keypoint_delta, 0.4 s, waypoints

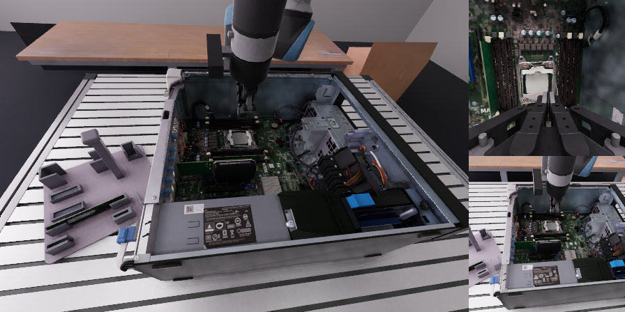R 41 292 380, 0 99 17, -11 -17 98, 1. Camera 414, 6 78 63, 100 -7 0

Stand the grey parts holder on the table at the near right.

R389394467515500421487507497
